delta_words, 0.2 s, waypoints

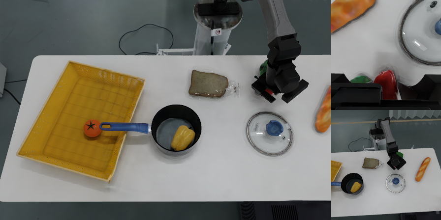R 399 832 475, 31 95 -7, -78 21 -59, 74. Camera 853, 0 91 41, 100 0 0

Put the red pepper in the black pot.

R left 1 up 25 away 5 tipaway 0 close 56
